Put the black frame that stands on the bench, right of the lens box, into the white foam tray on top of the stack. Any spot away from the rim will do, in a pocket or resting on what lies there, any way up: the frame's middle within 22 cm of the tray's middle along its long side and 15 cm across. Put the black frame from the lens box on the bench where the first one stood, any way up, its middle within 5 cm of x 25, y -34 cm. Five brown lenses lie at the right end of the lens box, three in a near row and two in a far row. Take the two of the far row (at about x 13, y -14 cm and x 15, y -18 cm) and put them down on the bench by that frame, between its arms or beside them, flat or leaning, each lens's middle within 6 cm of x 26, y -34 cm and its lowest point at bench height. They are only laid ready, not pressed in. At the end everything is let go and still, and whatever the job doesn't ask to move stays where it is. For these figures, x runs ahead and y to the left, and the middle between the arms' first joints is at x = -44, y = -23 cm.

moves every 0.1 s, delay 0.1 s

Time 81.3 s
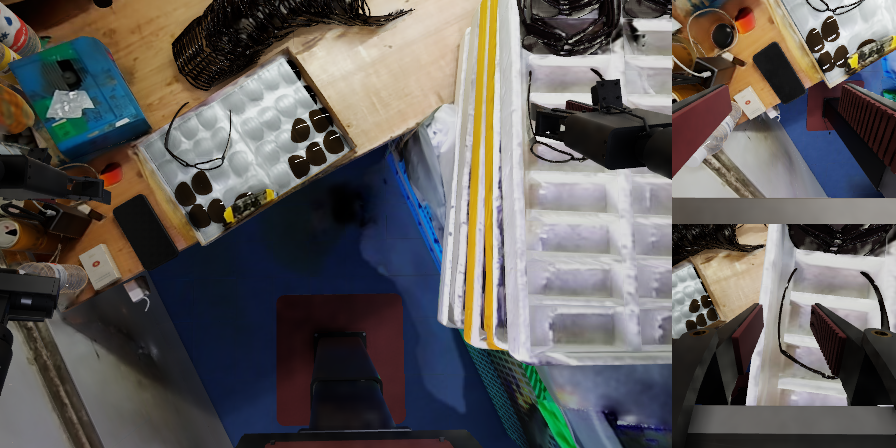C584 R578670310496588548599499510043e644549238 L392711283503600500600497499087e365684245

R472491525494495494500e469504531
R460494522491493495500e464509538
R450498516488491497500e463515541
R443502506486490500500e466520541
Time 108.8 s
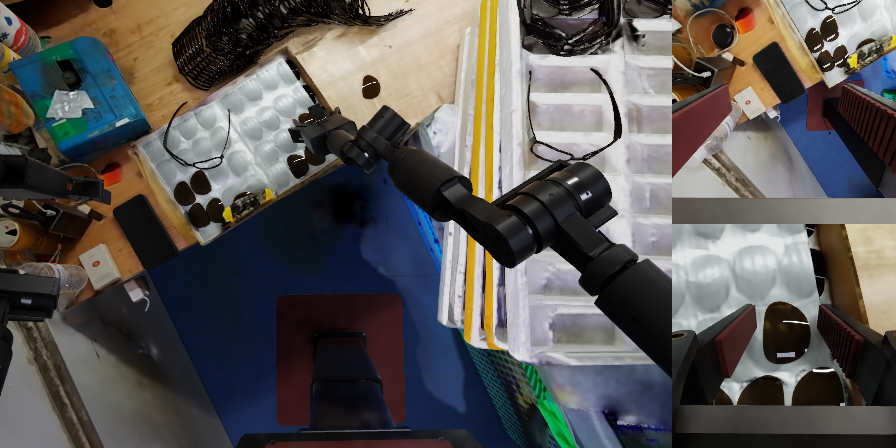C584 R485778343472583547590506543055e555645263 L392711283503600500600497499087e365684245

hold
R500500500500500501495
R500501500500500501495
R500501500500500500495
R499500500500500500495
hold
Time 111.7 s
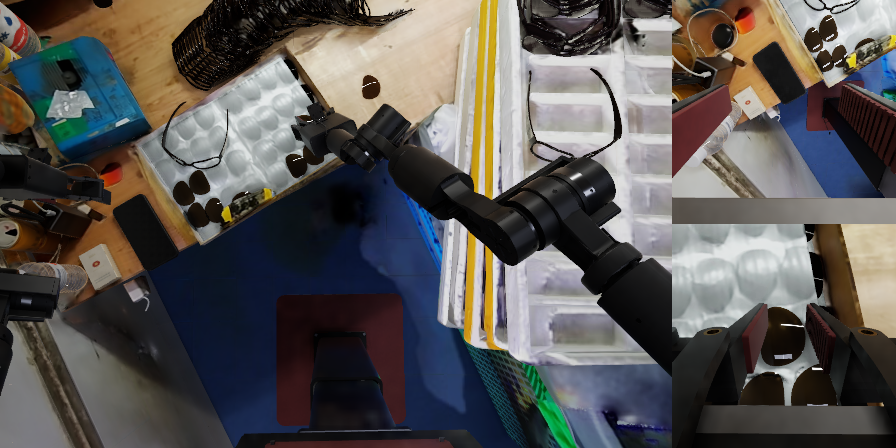C584 R484776343471583547590506544035e555643263 L392711283503600500600497499087e365684245

hold
R500499500500500500521
R500499500500500500521
R500500500500500500515
hold
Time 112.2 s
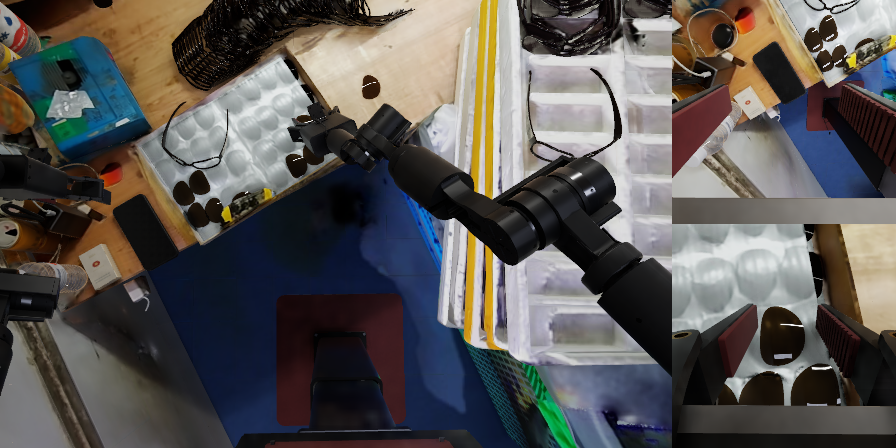C584 R485776343471583547590506544054e555642263 L392711283503600500600497499087e365684245

hold
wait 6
R499501500e499501498
R498503498500499500500e499503497
R497505497500498500500e499504497
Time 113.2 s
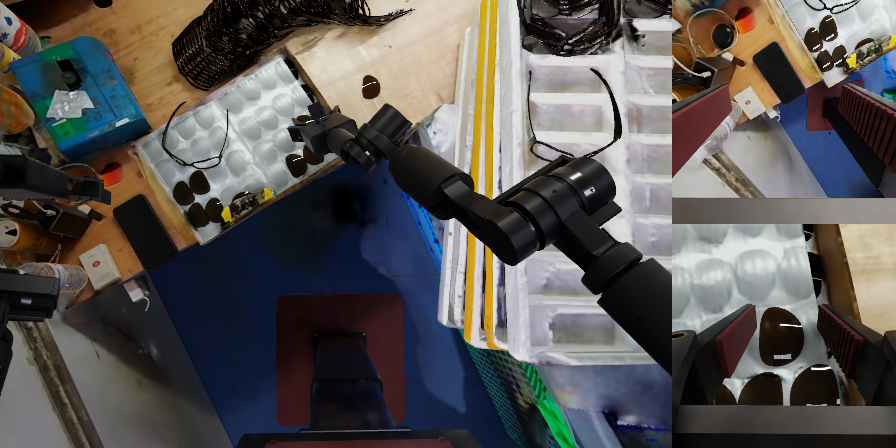C584 R485776343471583547590506544055e555643263 L392711283503600500600497499087e365684245

R496505497500497501500e500506497
R497505498e500505497
R499503500e500505498
Re500502499
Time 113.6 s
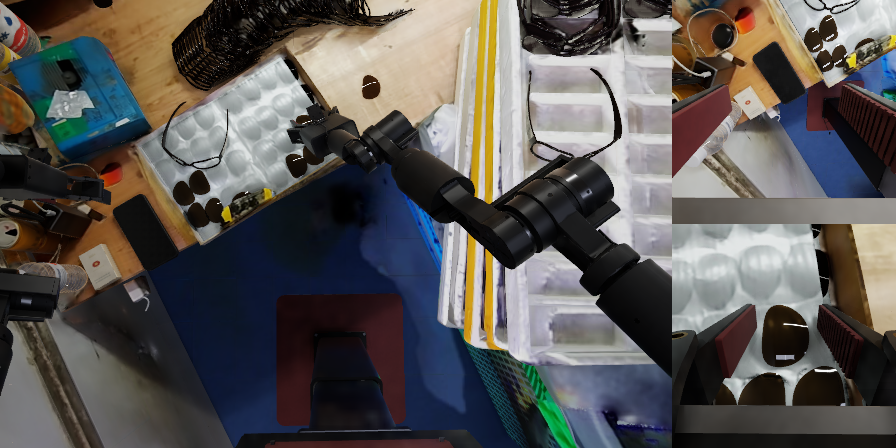C584 R484778342469583547588507546055e555644262 L392711283503600500600497499087e365684245

hold
hold
hold
hold
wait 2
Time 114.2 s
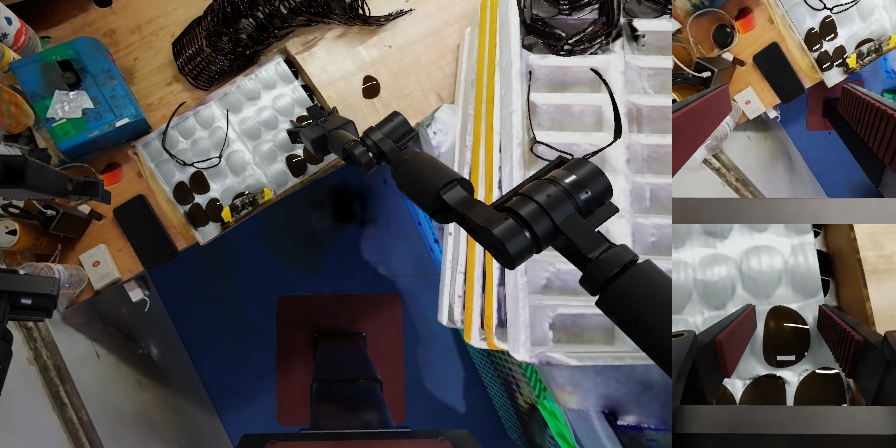C584 R483778342469583547588507546055e555645262 L392711283503600500600497499087e365684245

hold
R500500500500499500495
R500500500500499500495
R500500500500500500495
R500500500500500500495
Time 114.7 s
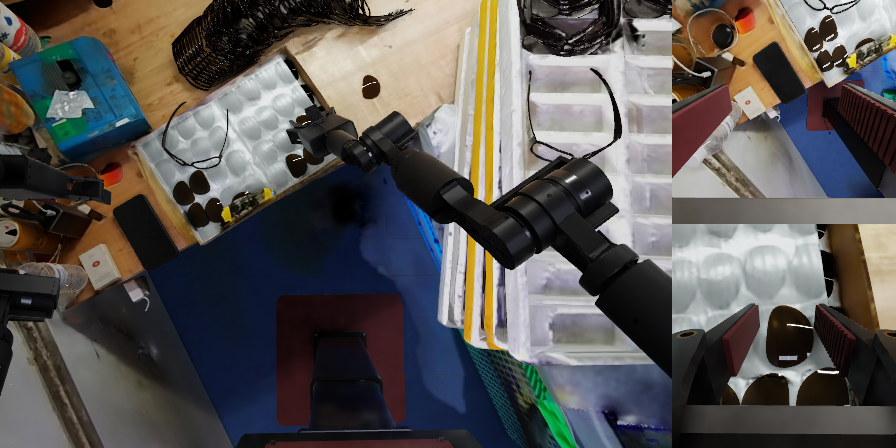C584 R483778342469583546588507547050e555645262 L392711283503600500600497499087e365684245

hold
hold
hold
hold
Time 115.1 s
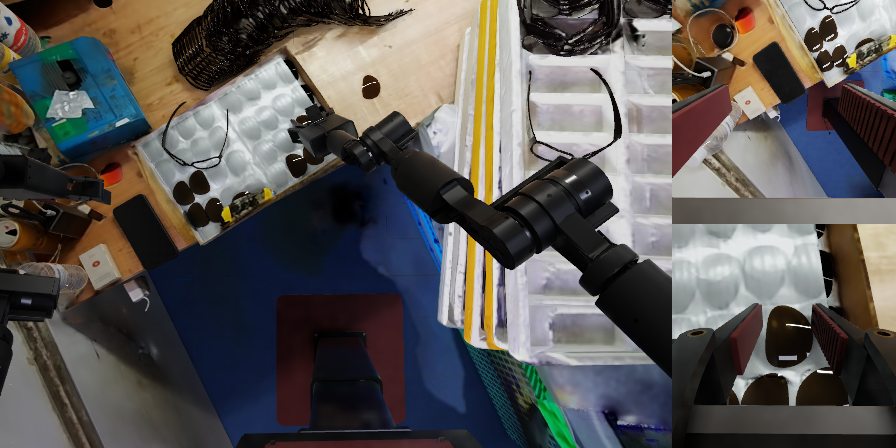C584 R483778342469583546588507547045e555645262 L392711283503600500600497499087e365684245

hold
R500500500500500500495
R500501500500500500495
R500501500500500500495
R500500500500500500495
R500500500500500500495
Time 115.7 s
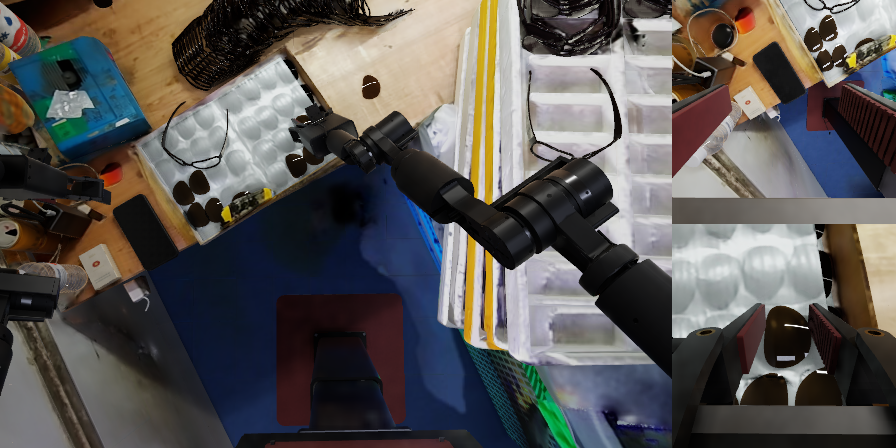C584 R483778342469583547588507547038e555645262 L392711283503600500600497499087e365684245

R500500500500500500495
hold
hold
hold
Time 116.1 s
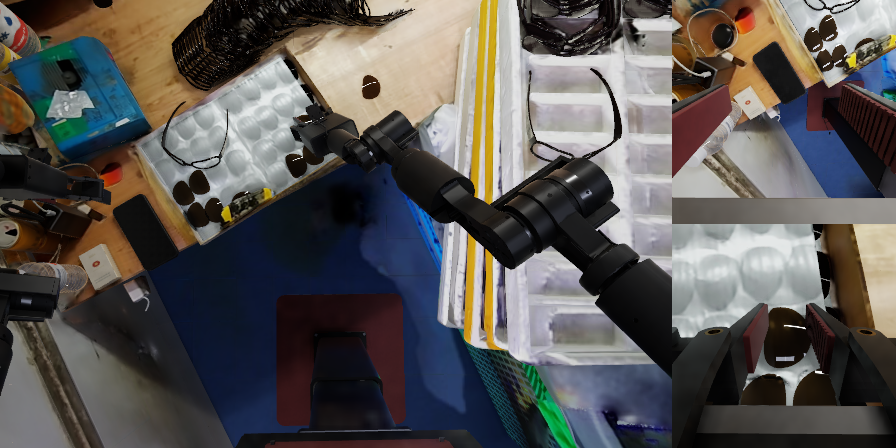C584 R483778343469583547588507547034e555645262 L392711283503600500600497499087e365684245

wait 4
R500500500500500500512
R500500500500500500512
R500500499500500500509
hold
hold
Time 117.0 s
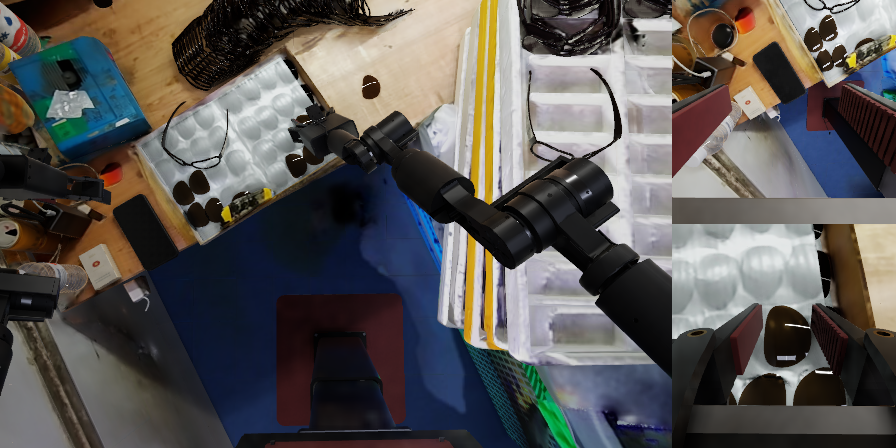C584 R483778342469583547588507547045e555645262 L392711283503600500600497499087e365684245

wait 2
R500500500500500500495
R500500500500500500495
R500500500500500500495
R500500500500500500495
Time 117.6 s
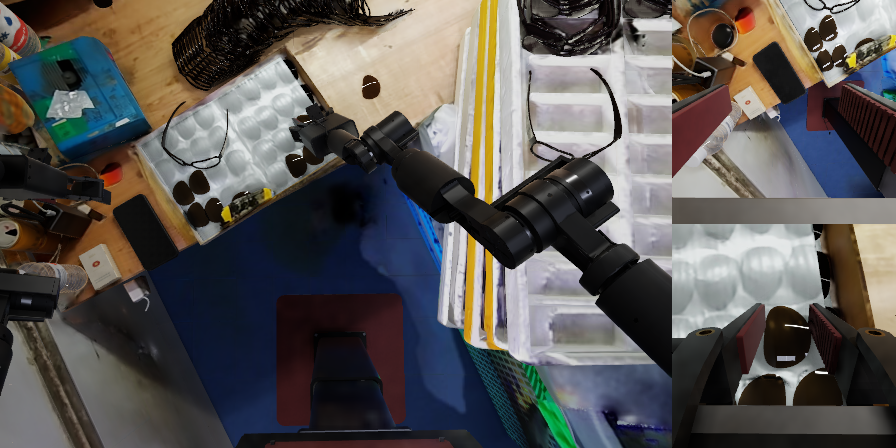C584 R483778343469583547588507547039e555645262 L392711283503600500600497499087e365684245

R501501500500500500495
R500501500500500500495
hold
hold
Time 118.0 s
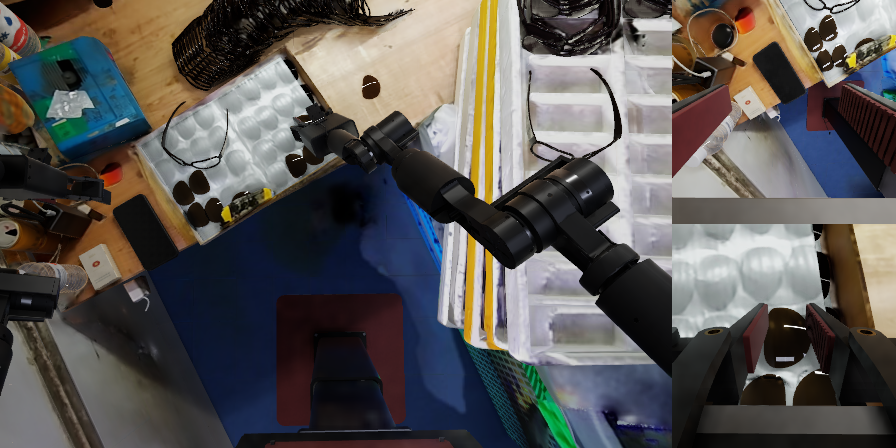C584 R483778343468583547588507547034e555645263 L392711283503600500600497499087e365684245

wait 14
R500494501
R500489502
R501493501
R500497501
hold
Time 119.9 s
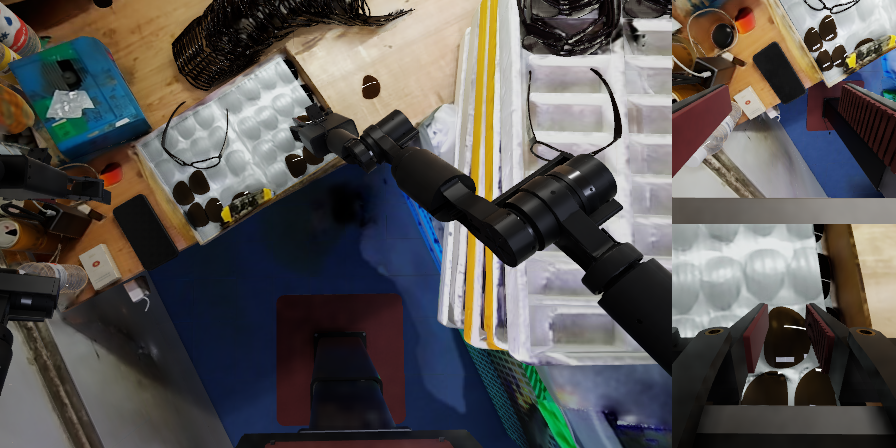C584 R483776342469583546588507547034e555642263 L392711283503600500600497499087e365684245

hold
R502494502
R504489503500501500500
R506488503500502500500
R506488503500502500500
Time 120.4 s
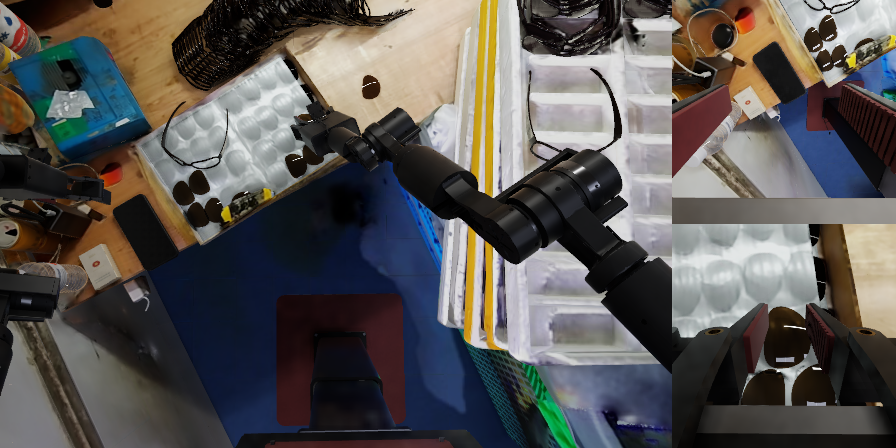C584 R484774342469583546588507546034e554639264 L392711283503600500600497499087e365684245

R506488502
R506487503500502500500
R507488503500503500500
R508489503
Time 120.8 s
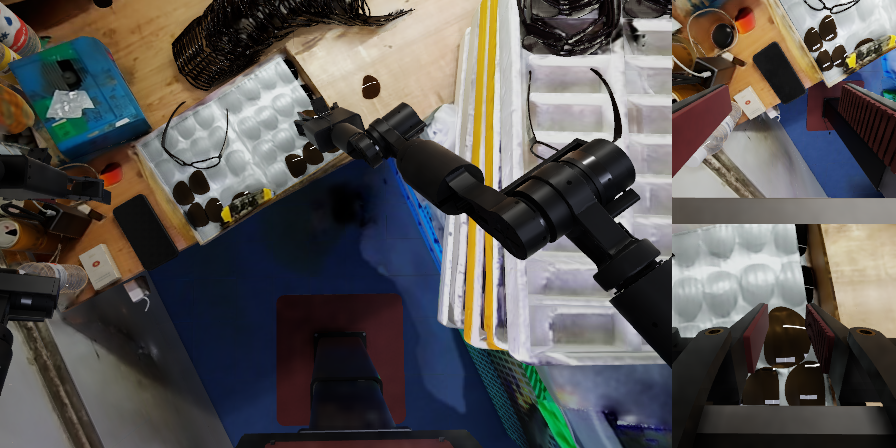C584 R487769343470583547590507544034e554632265 L392711283503600500600497499087e365684245

R510493504500503499500
R511495505500504499500
R511496506501503499500
R512498505500503500500
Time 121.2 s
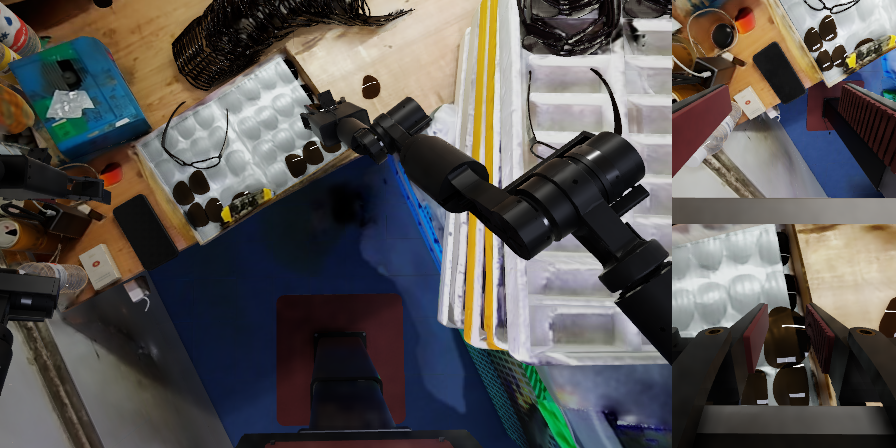C584 R491766345473583549592506539034e553628265 L392711283503600500600497499087e365684245

R513500505500503500500
R512500505500504500500
R512499505500504500500
R512499505500504500500
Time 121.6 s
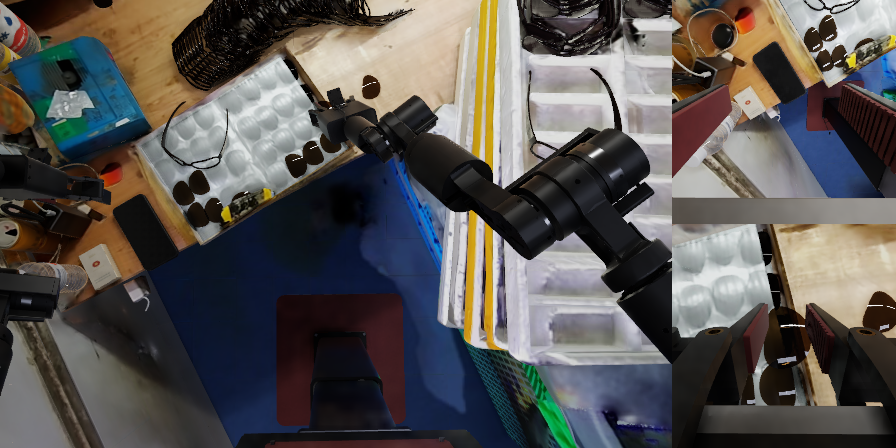C584 R496766347476583550594506535034e553627264 L392711283503600500600497499087e365684245

R513500505500504499500
R512500505501504499500
R512499506501503500500
R512500505500503500500e503498503
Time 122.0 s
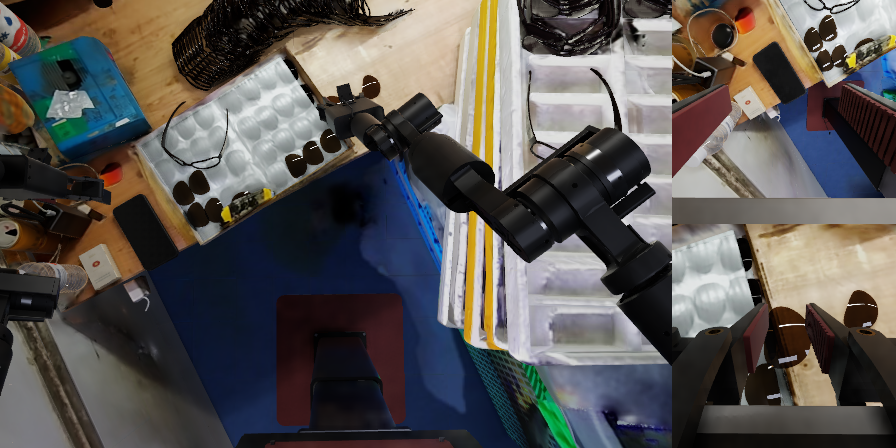C584 R501766349479583552596506529034e552626264 L392711283503600500600497499087e365684245

R513500505500504500500
R512500505500503499500
R512501505500503499500
R512503505500504500500
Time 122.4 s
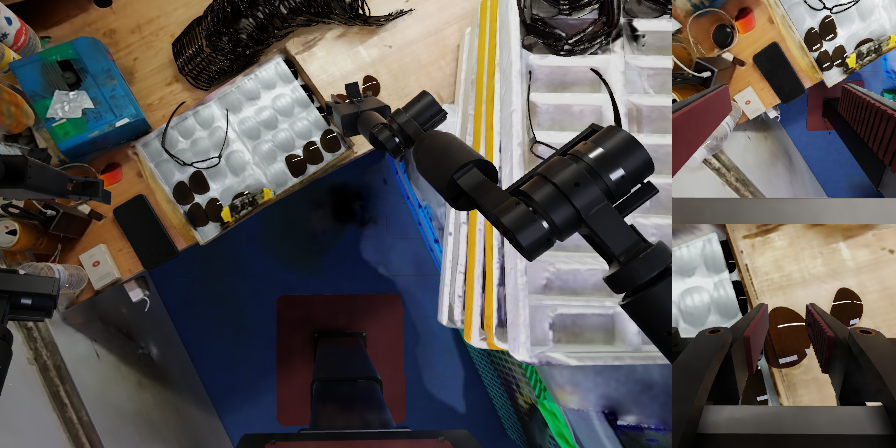C584 R506766351482583553597506524034e553626264 L392711283503600500600497499087e365684245

R512504505500504500500
R512505505500503500500
R511505504500503500500
R511505504500504500500
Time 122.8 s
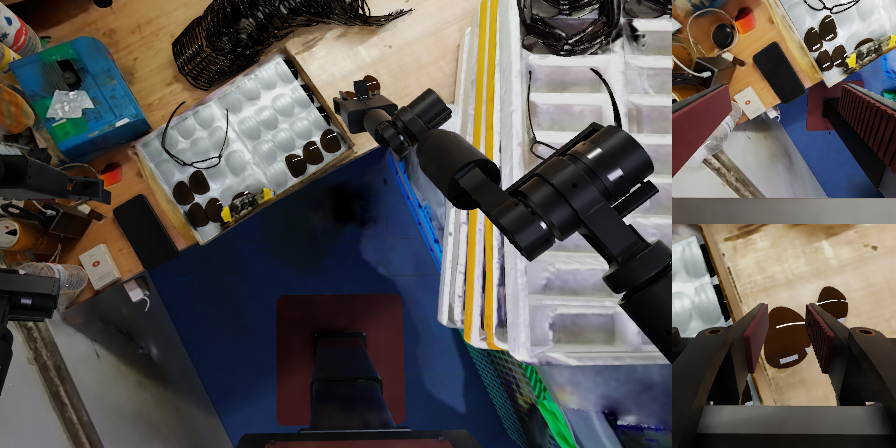C584 R511768353485583553598506519034e553627264 L392711283503600500600497499087e365684245

R511505505500503499500
R511506505500503499500
R511506504501503500500
R511505504501503500500
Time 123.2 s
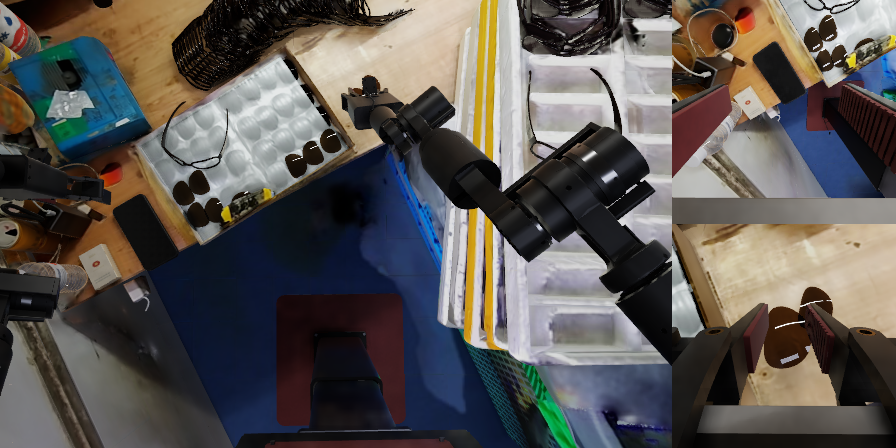C584 R516770355488583554599505513034e553630264 L392711283503600500600497499087e365684245

R512506504500504500500
R511506504500503500500
R510505504500503499500
R511505505500504500500
